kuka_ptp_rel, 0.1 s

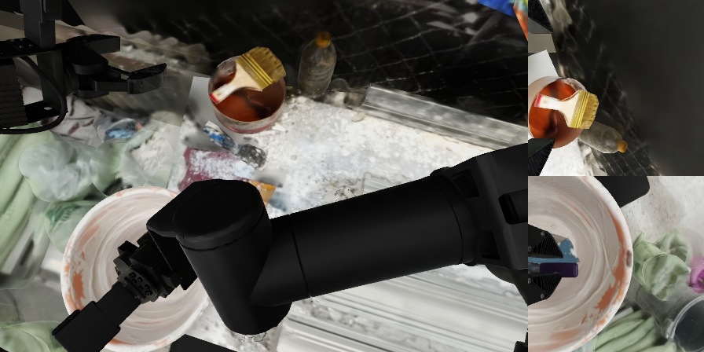R joints -105 -6 95 -124 -49 39 35, 157 225 198, -25 44 -86, 48 83 28, 18. L joints -14 75 5 -119 100 53 16, 521 311 271, 76 -33 -56, -33 -94 10, 108. Camera 208 12 766, 29 8 -95, 27 -96 0

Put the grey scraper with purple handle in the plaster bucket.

R: PTP_REL {A1 1.01, A2 0.83, A3 1.20, A4 0.59, A5 0.75, A6 -0.15, A7 -0.85}
R: GRIP(0.0)
